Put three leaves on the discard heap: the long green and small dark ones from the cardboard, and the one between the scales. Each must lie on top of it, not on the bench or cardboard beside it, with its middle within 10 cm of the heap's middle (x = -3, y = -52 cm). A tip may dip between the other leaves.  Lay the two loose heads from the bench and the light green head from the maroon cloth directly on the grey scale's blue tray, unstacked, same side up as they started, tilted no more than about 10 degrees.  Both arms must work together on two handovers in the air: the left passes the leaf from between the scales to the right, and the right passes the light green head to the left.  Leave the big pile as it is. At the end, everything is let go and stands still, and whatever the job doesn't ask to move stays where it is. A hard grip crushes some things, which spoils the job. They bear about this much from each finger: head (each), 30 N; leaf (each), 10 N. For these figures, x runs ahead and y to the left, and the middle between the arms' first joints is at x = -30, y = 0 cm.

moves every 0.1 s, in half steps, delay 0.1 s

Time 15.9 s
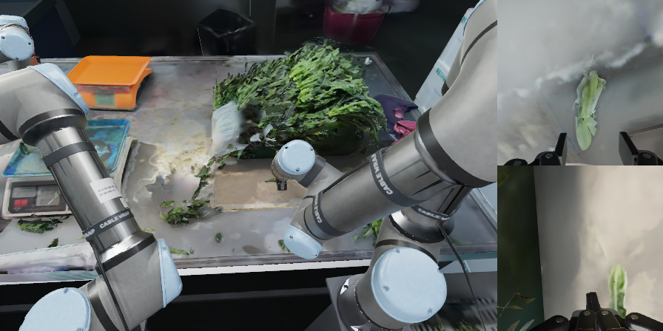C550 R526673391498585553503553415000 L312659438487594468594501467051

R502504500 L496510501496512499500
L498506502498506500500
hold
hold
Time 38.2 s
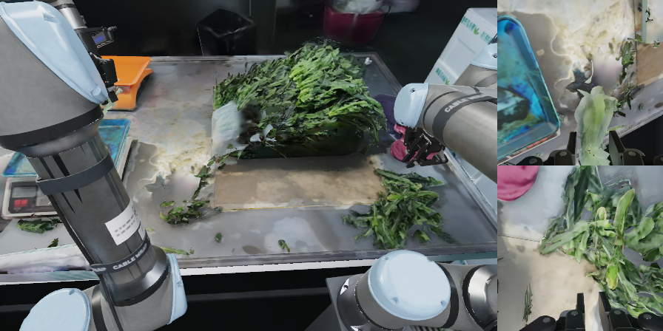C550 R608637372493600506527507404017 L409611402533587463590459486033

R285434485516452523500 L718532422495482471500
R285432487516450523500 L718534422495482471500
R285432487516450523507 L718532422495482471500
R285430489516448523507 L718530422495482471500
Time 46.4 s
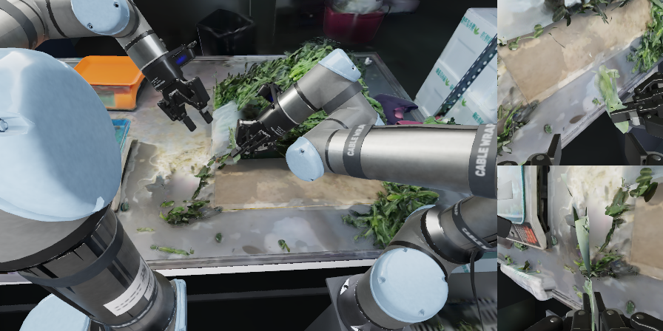C550 R494623365431571488570570512007 L472610376551579467575440471061

R711530453507434497500 L437652404561596535500
R721518455507430497500 L435668397561596535500
R724508462507430497500 L436674402559594535500
R728502462506428499500 L437676406559590535500
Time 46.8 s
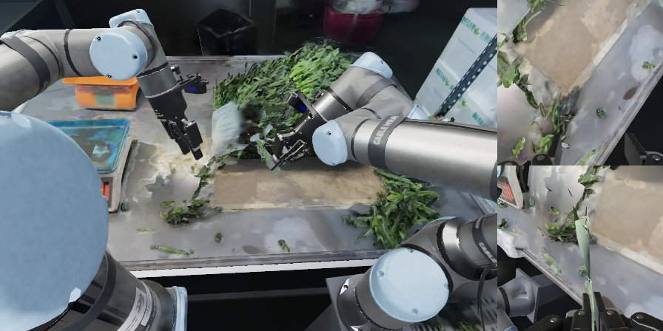C550 R518629360438574473567567532007 L465628365526593474562463431061

R733500465504428499500 L445662421553582532500
R735500468504428499500 L452646435548572529500
R736504472505430497500 L464614451537558523500
R736506476505430497500 L474588465528544517500
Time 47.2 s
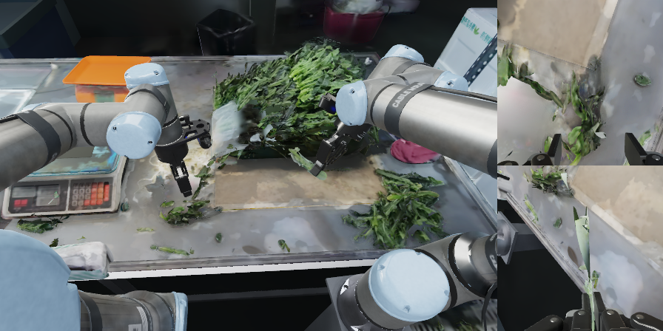C550 R546630356450576459556565552007 L458648356507599490536489407061

R735512480505432497500 L482556477518530511500
R734516484505432497500 L490534486511518506500
R734526488505432497500 L493518493506510503500
R733532490505434497500 L497508495504506503500
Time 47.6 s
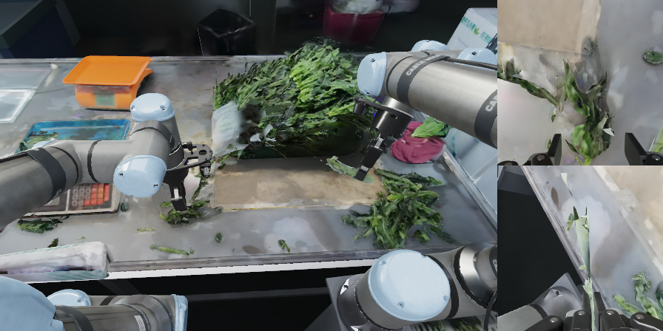C550 R574632354465578448540563567007 L455656352501600499522499403061

R731544493505434497500 L498504498
R728552497505434497500
R725566500505434495500
R720576506507434495500
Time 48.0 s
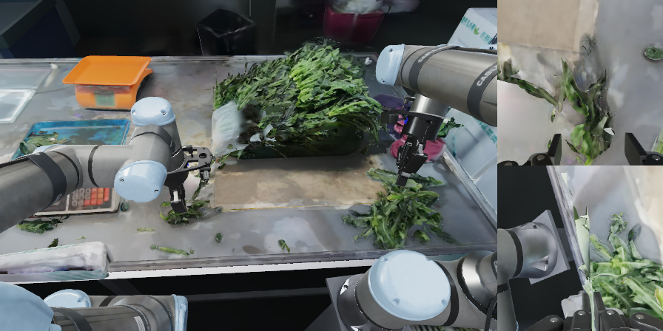C550 R601637353481579442521561577007 L455657352500600500521500402061

R708584508507438495500
R695590509507440495500
R655594509505452497500
R619598504503462496500
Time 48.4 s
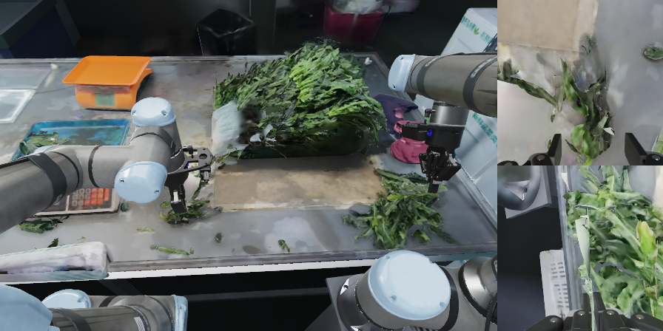C550 R627647354498581442501558581007 L455657352500600500520500402061

R577592503500476498500
R546584502500486498500
R524560500500494500500
R512540500
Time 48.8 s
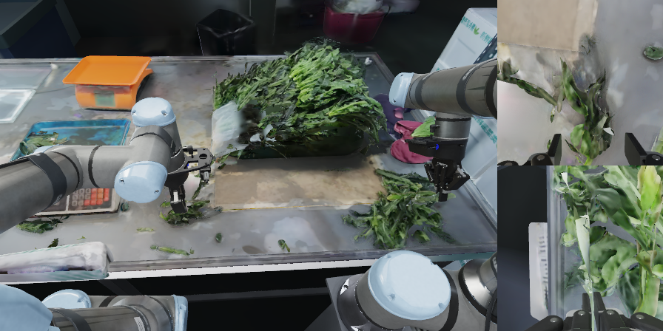C550 R638658355506582443491558581007 L455657352500600500520500402061

R506522499
R504512499
R502506500
hold
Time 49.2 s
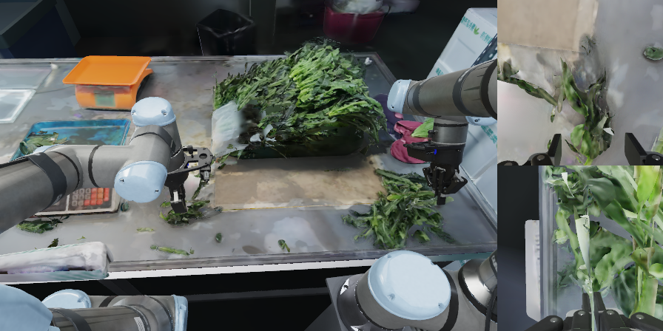C550 R639661354507582443491557581007 L455657352500600500520500402061

hold
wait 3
R500498500500500500507 L500524500
R500498500500498500507 L500548502500498500500
R498476514500498500507 L500574500
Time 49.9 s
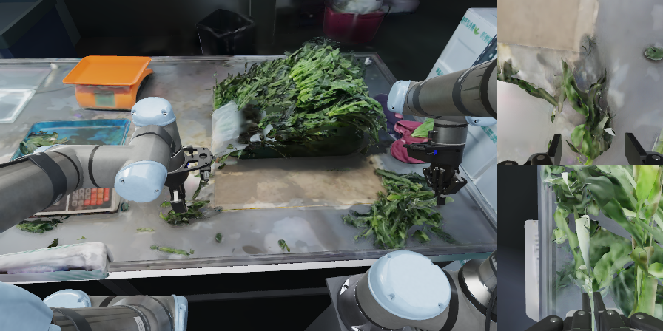C550 R639662355507582443491557581007 L455657352500600500520500402061

R497454530500498500507 L500592500
R502426561495478505500 L500592498
R507404588490458510500 L500586498
R518406607484432520535 L500562498
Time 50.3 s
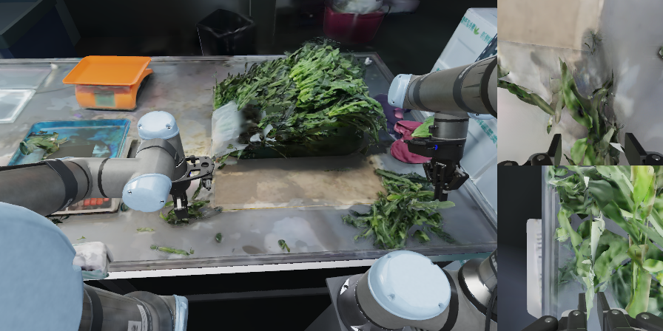C550 R639657358508581442488558581014 L455667353500600500521500402061

R525412614479412525535 L500540498
R532426621475398528535 L500524498
R535438626473390530535 L500512498
R538448630473386530525 L500506498
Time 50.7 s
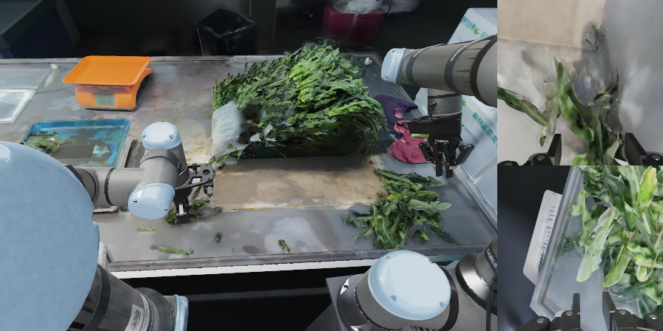C550 R642647371520578441457561567031 L455673353500600500521500402061

R540458635470386531511
R541466637470384531500
R541472639470384531500 L500496498
R541480639470384531500 L500496500
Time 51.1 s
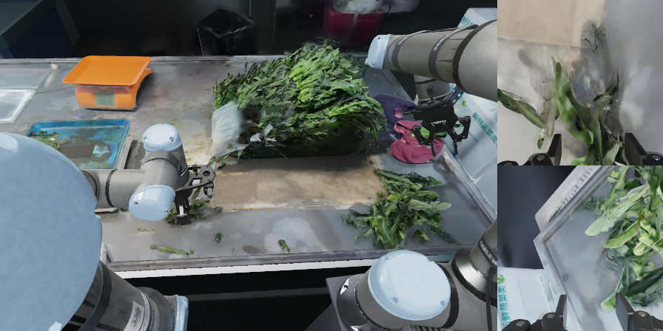C550 R647641386537575446425559531049 L455674352500600500521500402061

R539486639472384532500 L500496500
R539490637472384532500
R538494632473384530500
R535498628473384530500
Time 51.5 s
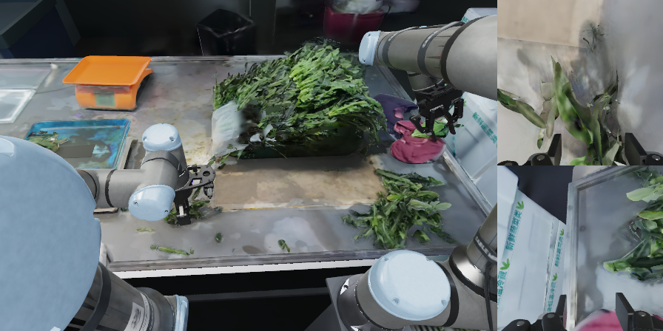C550 R652640402550576459414549484049 L455674352500600500521500402061

R533502624471384529500
R531506613471384529500
R529510604471384529500
R526510594471384529500
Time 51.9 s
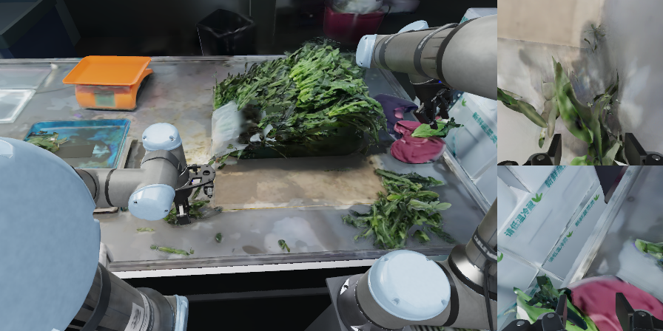C550 R656640417556579476428533439049 L455673352500600500521500402061

R524510585473384530500
R518510572472384532500
R516510562472384532500
R511510544473386530500
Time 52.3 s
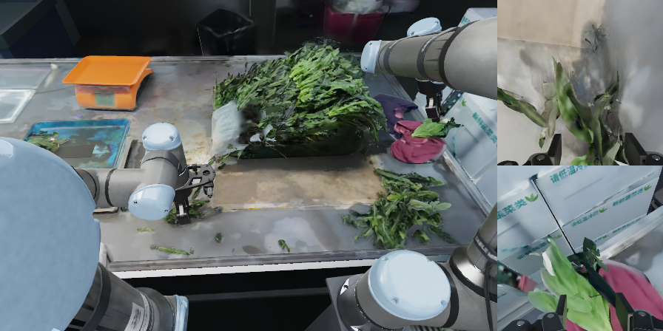C550 R659641428553585493462516409049 L455673352500600500521500402061

R509508532473388530500
R504506521477406525500
R502502513482422521500
R501500506489448514500
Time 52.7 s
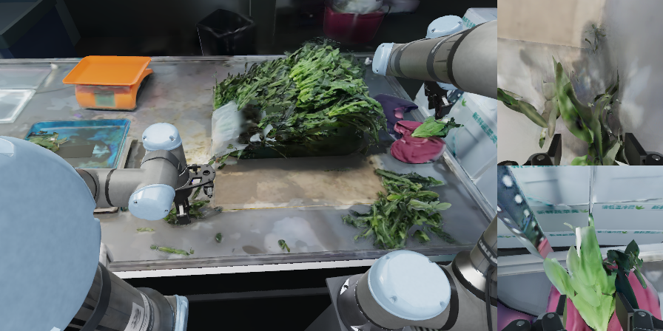C550 R660642432542591505505503400049 L455674352500600500521500402061

R499498504494468509500
R499496504497482504500
R500496502500492502500
R500496502
